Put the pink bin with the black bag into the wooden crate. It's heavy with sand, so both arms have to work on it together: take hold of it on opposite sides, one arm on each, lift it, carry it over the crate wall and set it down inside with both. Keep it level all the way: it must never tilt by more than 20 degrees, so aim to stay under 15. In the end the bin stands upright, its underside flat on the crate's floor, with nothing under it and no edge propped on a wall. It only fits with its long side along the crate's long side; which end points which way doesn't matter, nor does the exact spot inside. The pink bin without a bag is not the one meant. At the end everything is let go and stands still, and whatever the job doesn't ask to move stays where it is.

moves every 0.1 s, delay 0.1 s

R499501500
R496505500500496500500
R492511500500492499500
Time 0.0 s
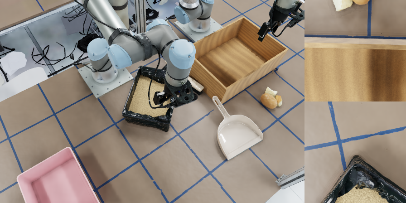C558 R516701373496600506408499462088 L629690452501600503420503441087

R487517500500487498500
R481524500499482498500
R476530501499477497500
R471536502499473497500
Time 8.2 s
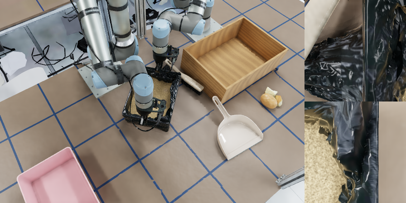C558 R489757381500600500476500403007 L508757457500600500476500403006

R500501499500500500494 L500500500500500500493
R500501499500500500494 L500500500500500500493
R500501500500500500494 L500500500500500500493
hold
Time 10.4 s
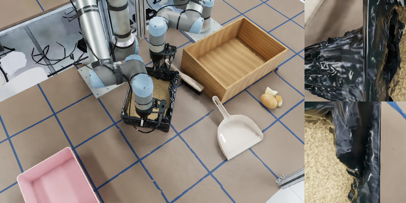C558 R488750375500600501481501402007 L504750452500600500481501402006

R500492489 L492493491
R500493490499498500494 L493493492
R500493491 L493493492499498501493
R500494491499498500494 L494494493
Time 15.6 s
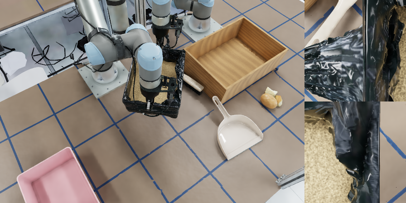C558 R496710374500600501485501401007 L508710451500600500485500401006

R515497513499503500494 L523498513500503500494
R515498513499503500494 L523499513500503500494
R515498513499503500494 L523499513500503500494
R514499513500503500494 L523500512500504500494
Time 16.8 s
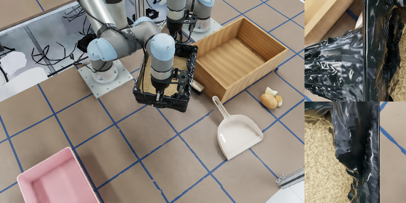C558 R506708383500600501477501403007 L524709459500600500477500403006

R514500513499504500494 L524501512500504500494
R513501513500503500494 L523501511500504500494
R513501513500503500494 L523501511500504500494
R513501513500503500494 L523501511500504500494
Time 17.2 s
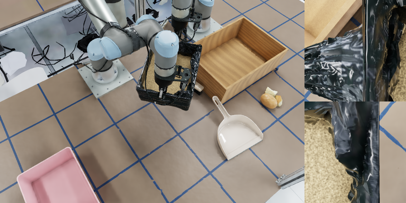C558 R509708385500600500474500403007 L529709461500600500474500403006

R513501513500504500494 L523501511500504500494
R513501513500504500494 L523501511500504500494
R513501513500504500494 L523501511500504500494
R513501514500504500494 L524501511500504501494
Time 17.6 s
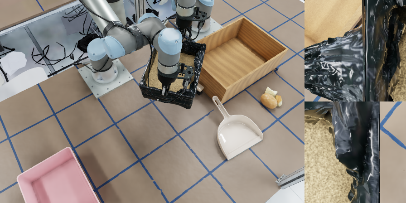C558 R512708388500600500471500404007 L535709464500600500471500404006

R513501514500504500494 L524501511500504501494
R512501513500504500494 L522501511500504501494
R512501513500504500494 L522500510500504500494
R512501513500504500494 L522500510500504500494
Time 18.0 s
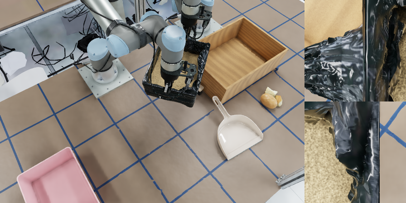C558 R515708391500600500468500405007 L540709466500600500468500405006

R512501513500504500494 L522500510501504500494
R513501513500504500494 L523501510500504500494
R513501514500504500494 L523501510500504500494
R513501514500504500494 L524501510500504500494
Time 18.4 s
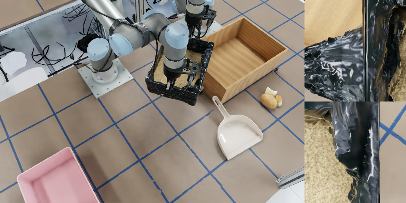C558 R518708394500600500465500406007 L545709468500600500465500406006

R513501514500504500494 L524501511500504500494
R512501513500504500494 L522501510500504500494
R512501514500504500494 L522501510500504500494
R512502514500504501494 L522501510500505500494
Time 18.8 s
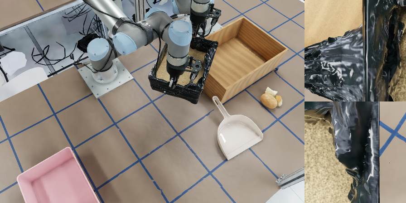C558 R521708397500600500462500408007 L551709470500600500462500407006

R512502514500504501494 L523501510500505500494
R512502514500505501494 L524501510500505500494
R512501515500505500494 L524501509500505500494
R511501515500505500494 L524501509500505500493
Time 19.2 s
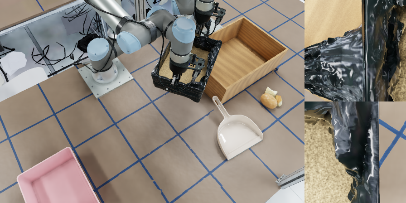C558 R524708401500600500459500409007 L556709472500600500459500409006

R511501515500505500494 L524501510500505500494
R511501514500504500494 L522501509500504500494
R512501514500504500494 L522501509500504500494
R512501514500504500494 L522501509500504500494
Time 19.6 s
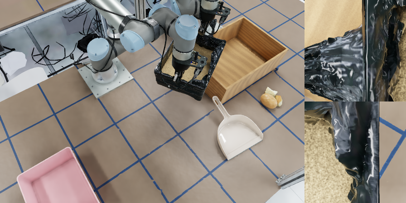C558 R527708404500600500455500411007 L562709474500600500455500411006

R512502515500504500494 L523501509500504500494
R512502515500504500494 L523501509500505500494
R512502515500505500494 L524501509500505500494
R512501516500505500494 L524501509500505500494
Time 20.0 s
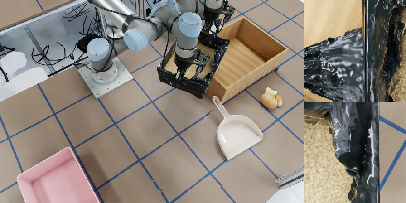C558 R530708407500600500452500412007 L568709476500600500452500412006

R513501516500505501494 L524501509500505500494
R512501515500505501494 L523501509500505500494
R513501515500504501494 L523501509500505500494
R512502516500504500494 L523501509500505500494
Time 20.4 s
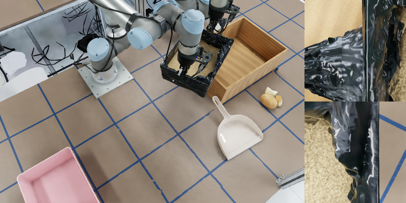C558 R533708410500600500448500414007 L573709478500600500449500414006

R512502516500504500494 L523501509500505500493
R512502517500505500494 L524501509500505500493
R513502517500505500494 L524501509500505500493
R513501517501505500494 L524501509500505500493
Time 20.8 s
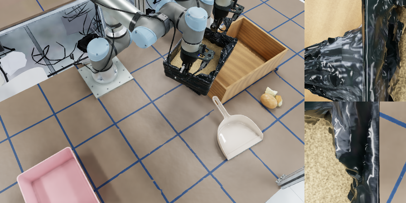C558 R536708414500600500445500416007 L578708480500600500445500416006

R513501517501505500494 L524501509500505500493
R512501516501504500494 L522501508500504500493
R512501516500504501494 L522501508500504500493
R512502516500504501494 L523501508500504500493
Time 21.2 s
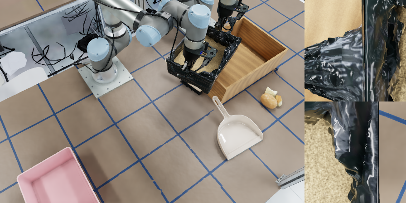C558 R539708417500600500442500419007 L584708482500600500442500418006

R513502517500505501494 L523501509500505500493
R513502517500505501494 L524501509500505500493
R513502518500505500494 L524501509500505500493
R513502518500505500494 L524501509500505500493
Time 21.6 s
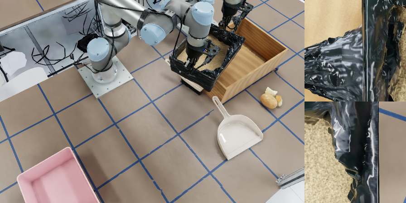C558 R542708421500600500439500421007 L590708484500600500439500421006

R513502518500504500494 L524501508500505500493
R513501517500504500494 L523501508500505500493
R513501517501504500494 L523501508500505500493
R514501517501504500494 L523501508500505500493
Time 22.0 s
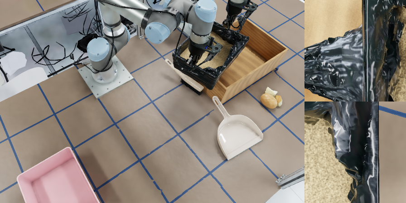C558 R545708425500600500436500423007 L595708485500600500436500423006

R514501518501505500494 L524501509500505500493
R514502518500505501494 L524502509500505500493
R514502519500505501494 L524502509500505500493
R514502519500504501494 L524502509500505500493
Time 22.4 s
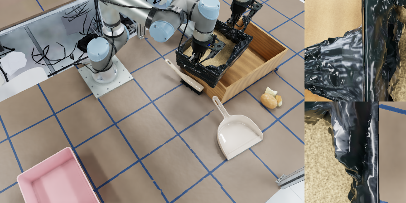C558 R549708429500600500433500426007 L602708487500600500433500426006

R514502518500504500494 L523501509500504500493
R513502517500504500494 L522501508500504500493
R513502517500504500494 L522501508500504500493
R514501517500504500494 L522501508500504500493
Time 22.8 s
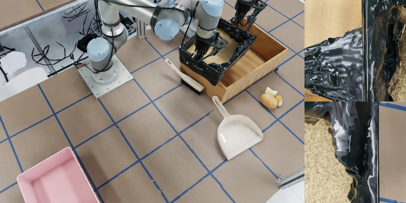C558 R552708432500600500430500428007 L606709489500600500431500428006

R515501518500504500494 L523501508500504500493
R515501518500504500494 L523501509500504500493
R516501519501504500494 L524501509500504500493
R516501519501504500494 L524501509500505500493
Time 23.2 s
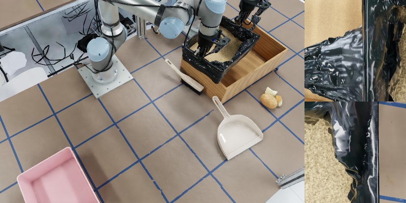C558 R555708436500600500428500431007 L612709491500600500428500430006

R516501519501504500494 L524501509500505500493
R515502518500504501494 L523501508500505500493
R515502518500504501494 L523500508500504500493
R515502518500504501494 L523500508500504500493
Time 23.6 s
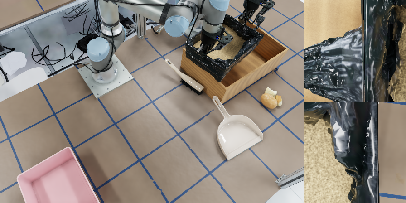C558 R559708440500600500426500433007 L617709493500600500426500433006

R515502518500504500494 L523500508500504500493
R516502519500503500494 L523500508500504500493
R516502519500503500494 L524501508500504500493
R517502519500503500494 L524501508500504500493
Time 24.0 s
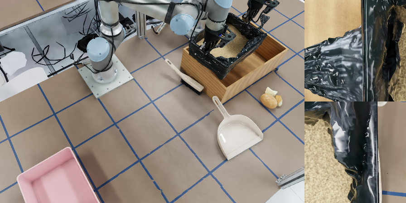C558 R563708444500600500423500436007 L623709495500600500424500436006

R517502519500503500494 L524501508500504500493
R516501518501503500494 L523501508500504500493
R516503518501503500494 L523502508500503500493
R517504518501503500494 L523503509499503500493
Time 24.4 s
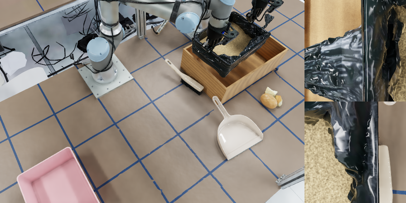C558 R567708447500600500422500438007 L628709497500600501422500438006

R517505519501503500494 L523505509499503500493
R517506519500503501494 L523505509499503500493
R517507519500503501494 L523506509500503500493
R514506516 L519506508
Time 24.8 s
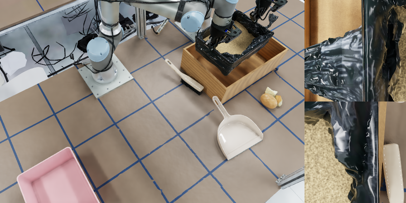C558 R571709451500600500420500440007 L634709499500600500420500439006

R514509515 L518509507500503500493
R513511515500502500494 L517511507
R514513515 L517513508
R515515515500502500494 L517515508500502500493
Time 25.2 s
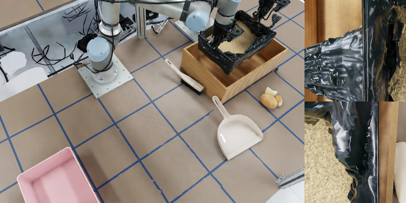C558 R575711454500600500419500441007 L638711501500600500419500441006

R512513513 L514513507
R511515511 L512516506
R509517510 L510518506
R509520509 L509521505
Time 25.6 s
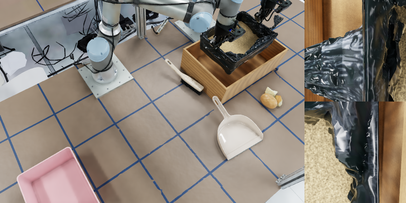C558 R578714457500600500418500442007 L642714503500600500419500442006

R509522509 L509523505
R508524509 L508524505
R506525507 L506525504
R504526506 L504525503
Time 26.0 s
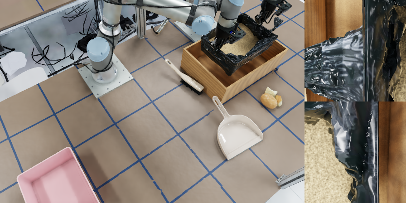C558 R580718458500600500418500443007 L644719504500600500418501442006

R503526505 L503526502
R502527505 L502526502
R501527504 L501527501
R501527504 L501527501
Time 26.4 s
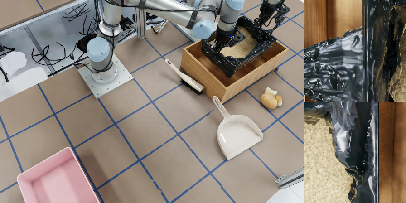C558 R581724459500600500418500443007 L646724504500600500418501442006

R500527504 L500527501
R500525504 L500525501
R500525504 L500525501
R500526504 L499525501
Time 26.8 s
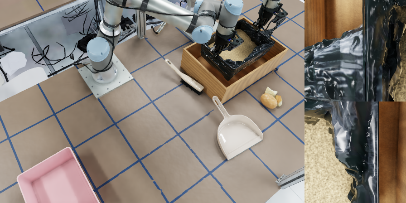C558 R581730459500600500418500443007 L646730505500600500418500442006

R500526504 L499526500
R499527503 L499526500
R499527503 L499527500
R499527503 L499527500
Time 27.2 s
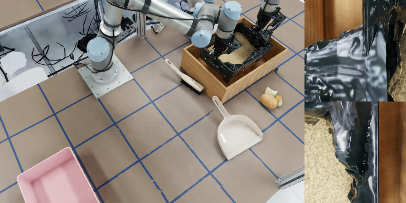C558 R582736459500600500418500443007 L646736505500600500418501442006

R499527503 L499526500
R499525503 L498525500
R499520503 L498520500
R499518503 L498518500
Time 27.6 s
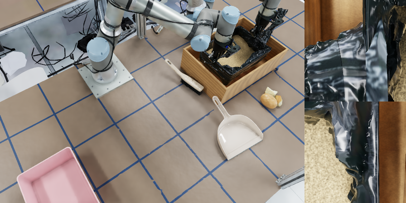C558 R582741459500600500418500443007 L646742505500600501418501442006

R499517503 L498517500
R499517503 L498517500
R499517503 L498517500
R499516503 L498516500
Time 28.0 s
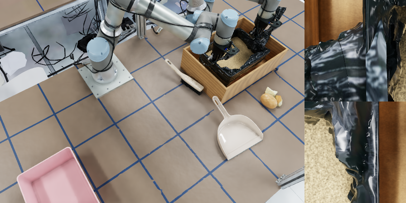C558 R582746459500600500418500443007 L646746505500600501418501442006

R499515503 L498515500
R499514503 L498514500
R499512503 L498513500
R499511503 L498512500
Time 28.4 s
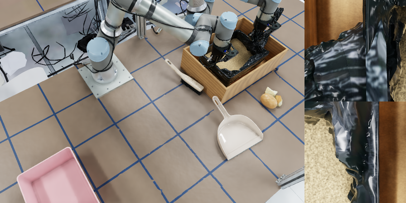C558 R582749459500600500418500443007 L646749505500600501418501442006

R499510503 L498511500
R499510503 L498510500
R499509503 L498509500
R499508503 L498508500
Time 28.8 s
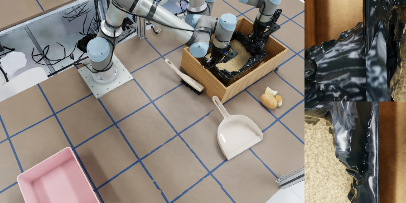C558 R581751459500600500418500443007 L646751505500600501418501442006

R499508503 L498507500
R499507503 L498507500
R499507503 L498507500
R499506503 L498507500
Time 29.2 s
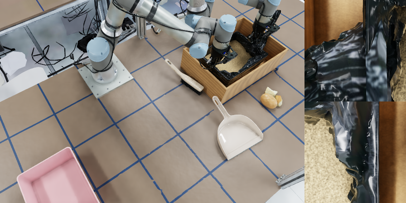C558 R581752459500600500418500443007 L646752505500600501418501442006

R499506503 L498506500
R499506503 L498506500
R499506503 L498506500
R499506503 L498506500
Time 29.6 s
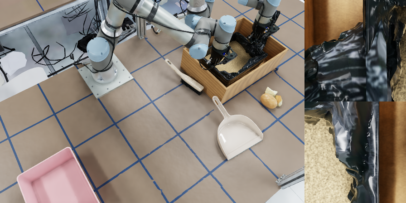C558 R581753459500600500418500443007 L646753505500600501418501442006

R499506503 L498506500
R499506503 L498506500
R499506503 L498507500
R499505503 L498506500
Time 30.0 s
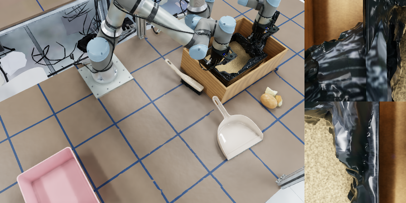C558 R582754459500600500418500443007 L646754505501600500418501442006

R498505503 L497505500
R498504503 L497505500
R498503503 L497504501
R498503503 L496504501
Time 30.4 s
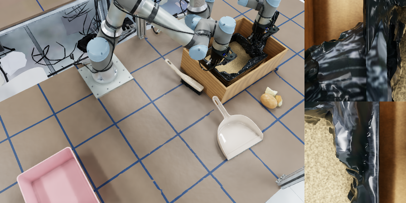C558 R582754459500600500418500443007 L647754505501600500418501442006

R498503503 L496504501
R498503503 L496504501
R498503503 L496504501
R498503503 L496504501
R498503503 L496504501
R498503503 L496504501
R498503503 L496504501
R498503503 L496504501
R498503503501500500522 L496504501500501501522
R498503503501500500522 L496504501500501501522
R498503503501500500522 L496504501500501501522
R498502503501500500522 L496504501500501501522
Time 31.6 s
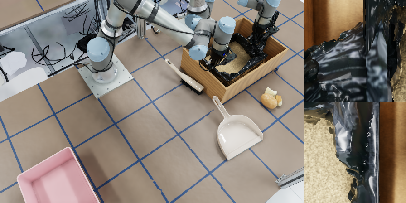C558 R582754459501600500418501443015 L646754504501600500418501442013

R497502502500500501514 L497503501500500501515
R496502502 L498503501
R497502501 L498503501
R497502501 L499503501
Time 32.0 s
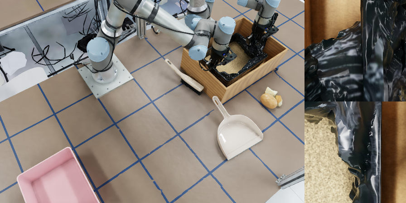C558 R582755460501600500418501443029 L646755505500600500418500443028

L499502501
hold
hold
hold
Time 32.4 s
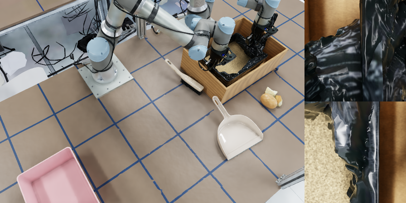C558 R581755460500600500418500443029 L645755505500600500418500442028

R501493500 L501493500
R501487500 L501487500
R501481500 L501481500
R502478500 L501477499
R502476500 L501476499
R502476500 L500475499
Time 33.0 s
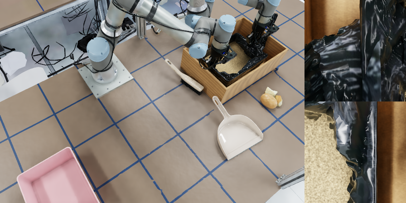C558 R581752460500600500418500443029 L645752505500600500418500442028

R502475500 L500474499
R502476500 L500474499
R503475501500500500522 L498474498500500500522
R504475502500500500522 L497474497500500500522
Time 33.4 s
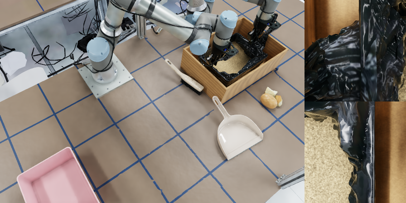C558 R581746460500600500418500443029 L645747505500600500418500442028

R504475502500500500522 L496474497500500500522
R505476503500500500522 L496475496500500500522
R506476503500500500536 L496475496500500500537
R506476504500500500525 L495475495500500499524
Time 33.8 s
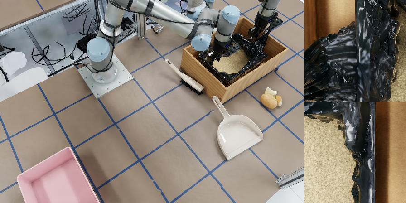C558 R582740461499600500418500443051 L645740504499600500418500442050

R507476504500500499525 L494475495500500499524
R507476504500500499525 L494476495500500499524
R507476504500500499526 L494475495500500500526
R507476504500500500512 L494475495500500500512
